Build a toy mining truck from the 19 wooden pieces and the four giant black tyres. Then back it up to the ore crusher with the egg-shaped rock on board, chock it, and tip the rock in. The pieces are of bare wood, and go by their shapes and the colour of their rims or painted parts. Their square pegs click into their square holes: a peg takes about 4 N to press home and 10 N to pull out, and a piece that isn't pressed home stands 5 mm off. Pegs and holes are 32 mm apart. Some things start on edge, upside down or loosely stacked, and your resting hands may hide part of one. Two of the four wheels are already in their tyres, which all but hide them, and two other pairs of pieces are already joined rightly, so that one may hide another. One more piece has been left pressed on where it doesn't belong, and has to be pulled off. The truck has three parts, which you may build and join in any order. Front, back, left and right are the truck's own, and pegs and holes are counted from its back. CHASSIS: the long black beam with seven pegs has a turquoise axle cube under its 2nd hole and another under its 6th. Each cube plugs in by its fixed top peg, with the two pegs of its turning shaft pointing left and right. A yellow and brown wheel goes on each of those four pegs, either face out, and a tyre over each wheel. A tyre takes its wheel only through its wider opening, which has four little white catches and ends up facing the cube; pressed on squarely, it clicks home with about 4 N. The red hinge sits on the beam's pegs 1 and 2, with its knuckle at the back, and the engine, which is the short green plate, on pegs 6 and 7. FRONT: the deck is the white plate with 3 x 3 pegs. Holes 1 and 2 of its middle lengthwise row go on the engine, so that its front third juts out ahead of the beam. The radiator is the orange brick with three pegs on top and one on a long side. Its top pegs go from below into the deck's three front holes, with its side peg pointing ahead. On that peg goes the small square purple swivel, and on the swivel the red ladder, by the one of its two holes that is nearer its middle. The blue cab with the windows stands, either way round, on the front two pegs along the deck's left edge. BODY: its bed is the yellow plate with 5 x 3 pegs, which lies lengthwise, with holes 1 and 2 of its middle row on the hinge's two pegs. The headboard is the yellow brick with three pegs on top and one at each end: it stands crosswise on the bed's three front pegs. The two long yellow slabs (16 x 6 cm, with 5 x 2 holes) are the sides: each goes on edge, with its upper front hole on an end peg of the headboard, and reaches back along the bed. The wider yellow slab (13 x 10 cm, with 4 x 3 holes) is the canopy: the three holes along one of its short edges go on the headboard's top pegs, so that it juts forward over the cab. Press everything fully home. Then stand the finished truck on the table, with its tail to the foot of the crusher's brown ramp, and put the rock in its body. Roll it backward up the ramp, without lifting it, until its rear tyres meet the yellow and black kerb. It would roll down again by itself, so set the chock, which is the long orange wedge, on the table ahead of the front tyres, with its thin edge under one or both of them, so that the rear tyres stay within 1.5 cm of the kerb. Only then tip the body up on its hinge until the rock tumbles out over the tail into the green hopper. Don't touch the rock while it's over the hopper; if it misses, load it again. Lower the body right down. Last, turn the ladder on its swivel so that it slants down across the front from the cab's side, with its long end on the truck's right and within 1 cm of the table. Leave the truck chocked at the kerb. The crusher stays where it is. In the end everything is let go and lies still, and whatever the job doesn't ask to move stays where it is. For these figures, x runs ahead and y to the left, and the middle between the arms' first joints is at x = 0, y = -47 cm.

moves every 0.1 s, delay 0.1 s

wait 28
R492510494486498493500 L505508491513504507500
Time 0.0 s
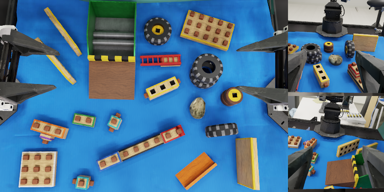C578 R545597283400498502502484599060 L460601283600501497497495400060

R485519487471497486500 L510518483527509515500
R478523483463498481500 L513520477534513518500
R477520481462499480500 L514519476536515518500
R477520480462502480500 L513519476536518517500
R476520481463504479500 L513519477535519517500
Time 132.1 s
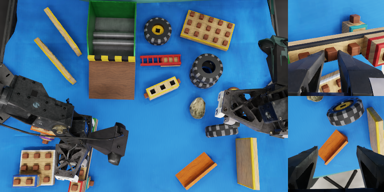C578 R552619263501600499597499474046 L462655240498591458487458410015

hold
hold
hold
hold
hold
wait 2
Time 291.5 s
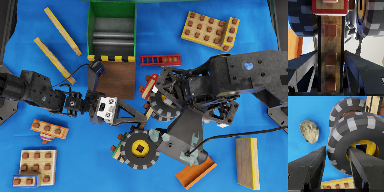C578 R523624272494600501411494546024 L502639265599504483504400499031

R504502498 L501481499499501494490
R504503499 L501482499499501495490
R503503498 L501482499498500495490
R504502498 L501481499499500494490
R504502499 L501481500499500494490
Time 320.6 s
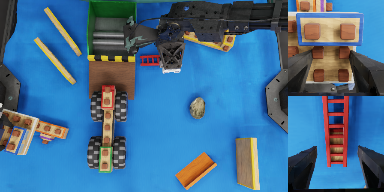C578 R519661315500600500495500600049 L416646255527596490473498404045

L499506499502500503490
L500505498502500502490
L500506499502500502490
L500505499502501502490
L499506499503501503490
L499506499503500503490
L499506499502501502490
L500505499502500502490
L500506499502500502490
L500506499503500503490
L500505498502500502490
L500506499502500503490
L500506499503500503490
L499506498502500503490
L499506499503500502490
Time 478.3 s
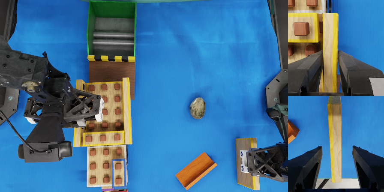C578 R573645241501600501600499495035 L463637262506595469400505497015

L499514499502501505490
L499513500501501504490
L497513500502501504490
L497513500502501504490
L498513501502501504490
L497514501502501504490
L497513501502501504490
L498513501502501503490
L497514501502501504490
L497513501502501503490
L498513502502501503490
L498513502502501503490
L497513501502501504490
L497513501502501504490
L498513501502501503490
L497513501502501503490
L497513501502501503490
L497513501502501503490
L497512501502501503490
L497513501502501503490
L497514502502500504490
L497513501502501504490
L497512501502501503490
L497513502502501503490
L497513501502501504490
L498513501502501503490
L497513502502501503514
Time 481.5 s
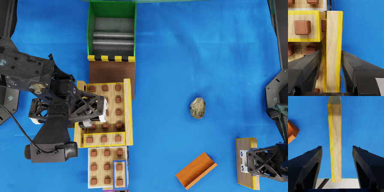C578 R573645241501600501600499495035 L464639262505595470400504497023

L494508499501501504500
L495502500501501503500
L495496499501501503500
L495490499
L496487499
L496491499500501502538
L496496498500501502538
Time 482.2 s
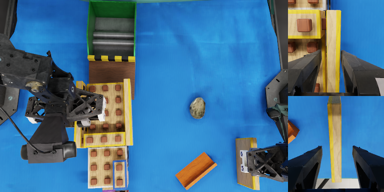C578 R573645241501600501600499495035 L464635262504595470400503497036

L497501499501501502524
L496501498500501502506
L497501498
L496502498
L496502498
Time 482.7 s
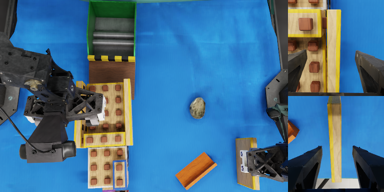C578 R573645241501600501600499495035 L464634262503595470400503497060

L498506498500500504500
L499508496499499506500
L498511496499499505500
L497514498499500504500
L497514498500500503500
L495517499500501504500
L492517498500501504500
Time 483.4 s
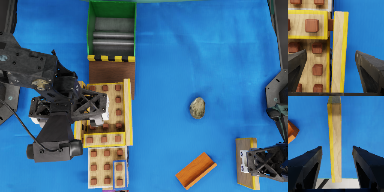C578 R573645241501600501600499495035 L466637262503595469400502494060

L491514498500501504500
L492511499501502504500
L493510498501502504500
L492510498501502504500
L492509498500502504500
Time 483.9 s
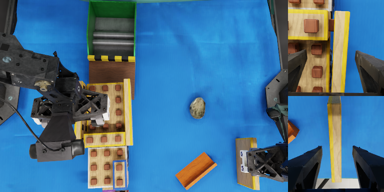C578 R573645241501600501600499495035 L466638262503595469400502494060

L492509498501502504500
L492509498501502504500
L492510498501502504500
L492509498500502504500
L492509498501502504500
L492510498500501505500
L492509498501502504500
L492509498501502504500
L492508497500502504500
L492512498501502504500
L491515498501502504500
L491515498501502505500
L491513498501502505500
L491510498500502504500
L492510497500502504500
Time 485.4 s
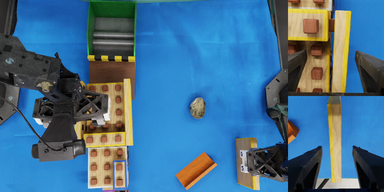C578 R573645241501600501600499495035 L466639262503595469400501494060

L491510497500502504500
L491510498501502504500
L491509498501502504500
L491510498501502504500
L491510498501502504500
L491510498501501504500
L491509498500501505500
L491509497500502504500
L491509497501502504500
L492510498501502504500
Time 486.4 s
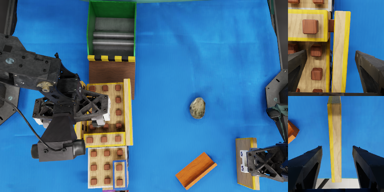C578 R573645241501600501600499495035 L466639262503595469400502494060

L491510498501502504500
L493510497501503506485
L495509497501503508485
L495508497501503507468
L495507497500503505475
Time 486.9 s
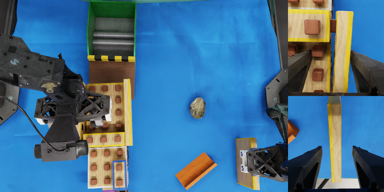C578 R573645241501600501600499495035 L467640262500595469400499495041

L493508498500502505481
L493507497500502504481
L493507497501502504481
L493506497500502508490
L492507497500502512490
L492507497500502507483
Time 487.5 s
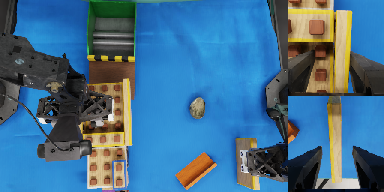C578 R573645241501600501600499495035 L467639262497595469400495495038

L492508497501502500484
L491508497501502495484
L491507497501502493490
L491507496501502500490
L492507496500503507490
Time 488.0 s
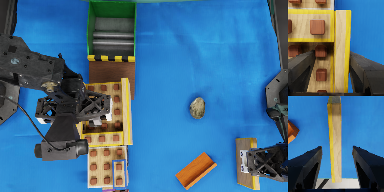C578 R573645241501600501600499495035 L466640262502595469400501495038

L492506496501503508490
L494506497501502506490
L494507497501502504490
L493507497501502504490
L493507498501502504490
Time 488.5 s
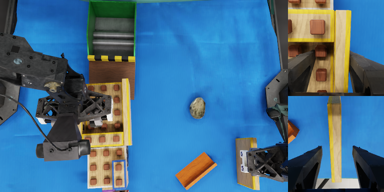C578 R573645241501600501600499495035 L467640262500595469400498495038

L493508497501502504490
L493507497501502504490
L493507497501502504490
L493507497501502504490
L493508497501502504490
L493507497501502504490
L492507497501503504490
L493507497501502504490
L493507496501502504490
L493507497501502504490
L493508497501503504490
L493507497501502504490
L493508497501502504490
L493507497501502504516
L493507497501502504516
L493507497501502503512
L493507496500502503500
L494506496500502503500
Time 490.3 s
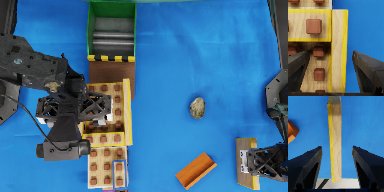C578 R573645241501600501600499495035 L466640262500595469400498495053

L492508496500502504500
L493507497501502504500
L493507496501502503500
L493507497501502503500
L493507497500502504500
L493507496500502504500
L493507496500502503500
L494507497501502503500
L494507497501502503500
L493507497501502503500
L493507497500502503500
L493507496500502504500
L493506496500502504500
L493507497501502504500
L494507497501502503500
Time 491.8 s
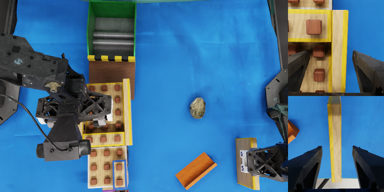C578 R573645241501600501600499495035 L466640262499595469400497495053

L494506496501502503500
L493507496500502503500
L493507497500502503500
L494506497500502503500
L493507497501502504500
L493506497501502503500
L493507496500502504500
L493506496500502503500
L493506496500502503500
L494506497500502503500
L492507497501502504500
L493506497501502503500
L493507497501503503500
L494507497501502503500
L494506496500502503500
L494506496500503503500
L494506497500502503500
L493507497501502504500
L494506496500502503500
L494507496500502503500
R498507499499500501500 L491507496501502503500
R498514499498499502500 L489506496501502503500
R499520500 L490491496501502503500
R502522501 L490476497500502503500
R502515502 L492479496500502502500
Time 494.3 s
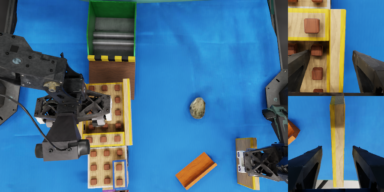C578 R572650240498600499600502496035 L465636262498595469400496495053

R501508502 L485478497501502502494
R502503502 L477475497501502502494
R502503502 L480479496
R502503502 L473487496500502501485
R502503502 L466491497500502502485
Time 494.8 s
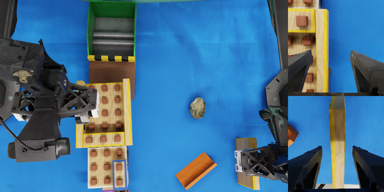C578 R572652240498600499600502496035 L460626263499595469400498495041

R501502502 L459495496501502503491
R501501501 L469500496501502504500
R502501501 L473503496501503504485
R502502502 L475504498501502504485
R502502502 L474504497501502504492
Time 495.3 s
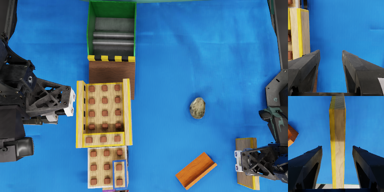C578 R572652240498600499600502496035 L449622263500595469400499495019

R501502502 L476505497501502504500
R502502502 L480505498501502504500
R502502501 L483506498501502504500
R502502502 L484507497501502505500
R502501501 L485507497501502505500
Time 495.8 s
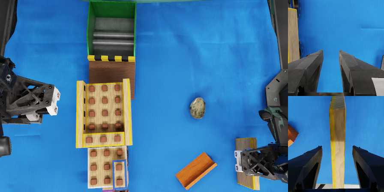C578 R572652240498600499600502496035 L443621263501595469400499495018

R501501502 L484507497501502505500
R501501501 L485507497501502504500
R502502501 L488508497501502504500
R502502501 L491509497501502505500
L492509498501502505500
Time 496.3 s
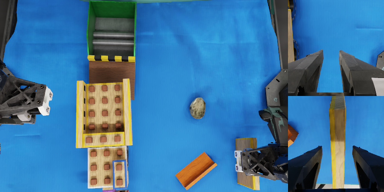C578 R572652240498600499600502496035 L441620262501595469400499495018

R502502502 L493509498501502505500
R501502501 L493509498501502504500
R502502502 L493508498501502504500
R501501501 L493509498501502505500
R502501501 L494508498501502504500
L494509497501502504500
L493509498501502505500
L493509498501502505500
R501501502 L493509497501502505500
L494509498501502504500
L493509498501502504500
L494509498501502504500
L493509498501502505500
L493509498501502505500
L494509498501502505500
R500500499500500500472 L494509497501502504500
R500501500500501499472 L494509497501502504500
R500500500500501500484 L494509498501502505500
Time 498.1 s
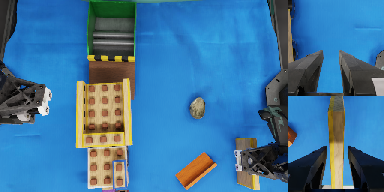C578 R572652240499600499600501496015 L441620262500595469400499495018

R500500500500500500492 L494509498501502505500
R500500500500500500492 L494509498501502504500
R500500500500501500492 L494509498501502504500
L494509498501502504500
L494509498501502504500
L494508498501502504500
L493509497500502505500
L493509498501502505500
L494509498501502505500
L494509497501502505500
L494508497501502504500
L494509498501502504500
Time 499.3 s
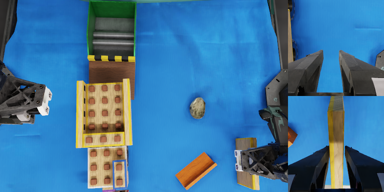C578 R572652240499600499600501496015 L440620262500595469400499495018

L494509498501502504500
L494509498501502504500
L494508498501502504500
L494509498501502504500
R500481500 L494509498501502504500
R500464500 L493509497501502505500
R498445499 L493509498501502505500
R496436497 L493509498501502505500
R496433497 L494509499501501505500
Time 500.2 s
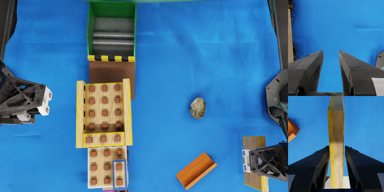C578 R573638241500600500600500496015 L441620262500595469400499495018

R495432498 L494509498501502505500
R485439498494500505490 L494509498501502504500
R474447498489501510490 L494509498501502504500
R462464498482501520490 L494509498501502504500
R457476498476500528490 L494509498501502505500
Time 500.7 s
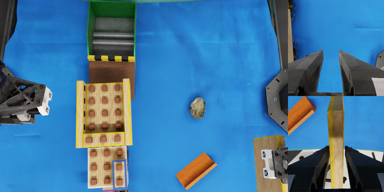C578 R566616240491599490599509495015 L441620262500595469400499495018

R446486498476500534490 L493509498501502505500
R439492500479501536490 L493509498501502505500
R435495500484501537490 L494510498501502505500
R433494501488501537490 L494509498501502504500
R433494501493502537490 L494509497501502504500
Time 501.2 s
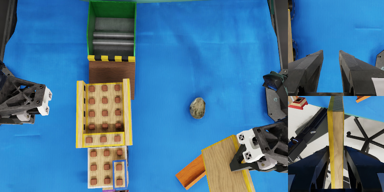C578 R540613240443573463581556486015 L440620262500595469400499495018

R433494502497504536490 L494508497501502504500
R433494503501505536490 L493509497501502505500
R434493502504506536490 L493510498501502505500
R434493504508509536490 L493509498501502505500
R434491505510512536490 L494509498501502504500
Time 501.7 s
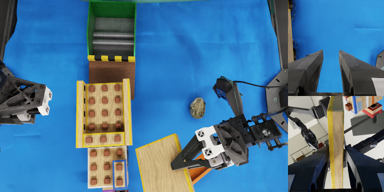C578 R511614242411536470541590485015 L441620262501595469400499495018

R435489505512516535490 L493509497501502505500
R436483500513516537490 L493508497501502504500
R455496498510512528490 L493509498501502505500
R473510498506508519490 L494509498501502504500
R489516496503503511490 L494509498501502505500
